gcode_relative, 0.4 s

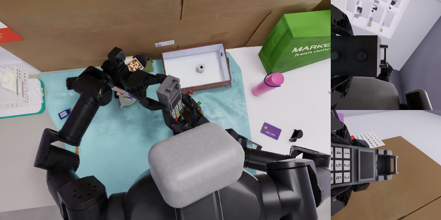R 289 11 331, 68 62 40, 73 -62 -29, 72. L 295 3 364, -52 -78 34, -73 61 29, 72. Camera 139 44 1116, 16 -2 -99, -12 -99 0

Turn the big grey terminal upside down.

T1 G91 G1 X0.0 Y0.0 Z-0.3 A0.1 B-0.1 C0.0 S31.3
T2 G91 G1 X0.0 Y-0.1 Z-0.3 A0.0 B0.0 C0.0 S37.1
